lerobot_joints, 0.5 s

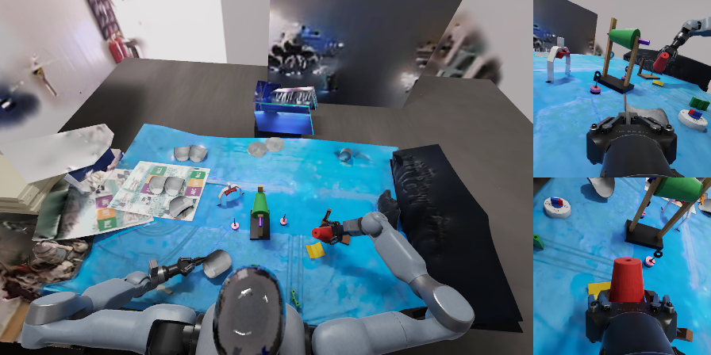R joints 33 15 -76 93 28 8 -56, 475 -292 144, 19 53 -82, 95 12 30, 67. L joints 62 0 26 -98 -75 -36 38, 337 268 75, 52 -80 -29, -78 -58 21, 8. Camera -56 -20 1242, 62 1 -79, 6 -100 3
{"right_j1.pos": 32.6, "right_j2.pos": 14.6, "right_j3.pos": -76.2, "right_j4.pos": 92.5, "right_j5.pos": 28.5, "right_j6.pos": 8.3, "right_j7.pos": -56.3, "right_grip.pos": 65, "left_j1.pos": 61.6, "left_j2.pos": -0.3, "left_j3.pos": 25.8, "left_j4.pos": -98.0, "left_j5.pos": -75.4, "left_j6.pos": -36.2, "left_j7.pos": 38.5, "left_grip.pos": 8}

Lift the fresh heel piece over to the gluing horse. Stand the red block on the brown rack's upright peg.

{"right_j1.pos": 26.5, "right_j2.pos": 12.4, "right_j3.pos": -76.6, "right_j4.pos": 79.8, "right_j5.pos": 47.2, "right_j6.pos": 18.9, "right_j7.pos": -55.1, "right_grip.pos": 50, "left_j1.pos": 61.6, "left_j2.pos": -0.3, "left_j3.pos": 25.8, "left_j4.pos": -98.0, "left_j5.pos": -75.4, "left_j6.pos": -36.2, "left_j7.pos": 38.5, "left_grip.pos": 0}
